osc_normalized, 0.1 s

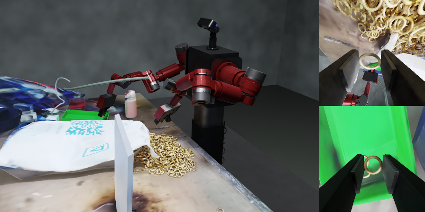R 623 -366 46, 35 -10 -93, -66 -73 -18, 28. L 359 59 129, 30 -53 -79, 87 50 0, 32. Camera 942 1678 847, -32 -88 -34, -94 34 0

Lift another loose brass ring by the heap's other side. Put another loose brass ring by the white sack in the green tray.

[-0.002, -0.002, -0.003, 0.000, 0.000, 0.000, 0.42, 0.000, 0.000, 0.000, 0.000, 0.000, 0.000, 0.46]
